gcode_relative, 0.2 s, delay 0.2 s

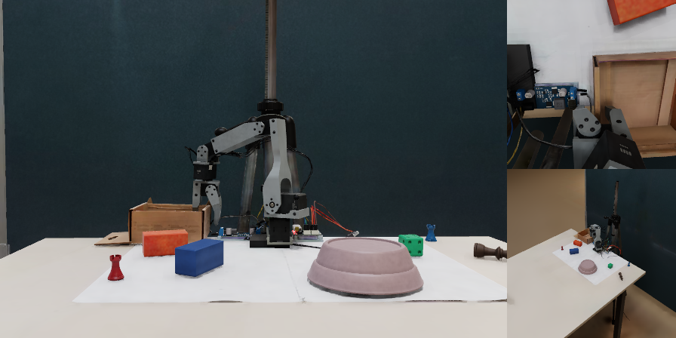R -58 -106 32, 0 -5 -100, -1 -100 5, 20. Camera 635 -29 141, -100 -1 -5, -1 100 0

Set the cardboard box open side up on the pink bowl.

G91 G1 X0.4 Y-0.1 Z-1.1 A0.1 B-0.1 C0.0 S0.0
